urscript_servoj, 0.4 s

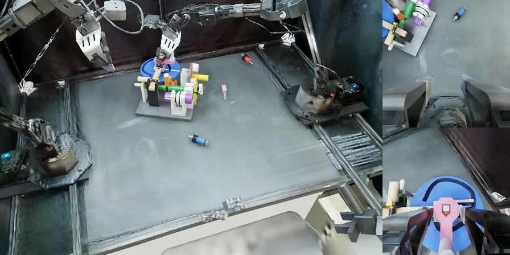R joints -29 27 -17 0 48 0, 283 55 148, 25 46 -85, 88 -48 0, 39. L joints 6 -33 8 -2 92 4, 19 240 349, 0 -38 -93, -100 0 1, 34. Camera -712 228 864, 64 -19 -74, -29 -96 0
servoj([-0.5118, 0.4675, -0.2957, 0.0077, 0.8341, 0.0042]) # right
rq_move(90) # right
servoj([0.0984, -0.5778, 0.1454, -0.0360, 1.6120, 0.0717]) # left
rq_move(114) # left

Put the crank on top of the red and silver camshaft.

servoj([-0.5130, 0.4835, -0.2975, 0.0073, 0.8312, -0.0021]) # right
rq_move(112) # right
rq_move(113) # left
